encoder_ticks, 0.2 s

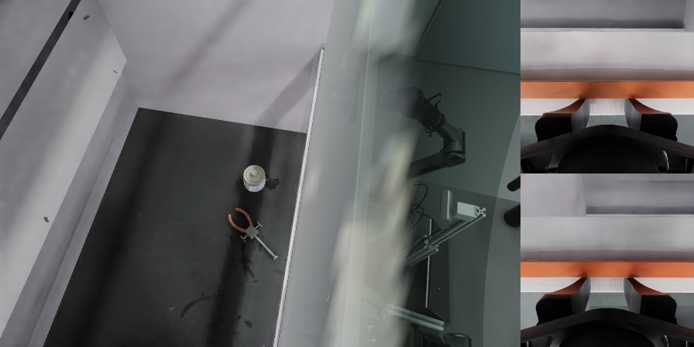R joints 2 64 -95 1 42 -1, 313 -284 465, 100 4 -9, -4 100 0, 43. L joints 5 60 -93 -1 43 0, 291 311 465, 100 6 -8, -6 100 0, 42. Camera 352 386 1295, 10 -42 -90, -97 -23 0
2074,2773,969,2064,2525,2038,43,2101,2726,994,2037,2539,2052,42

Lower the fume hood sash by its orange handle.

2074,2758,1044,2063,2527,2036,44,2102,2709,1067,2037,2548,2055,40
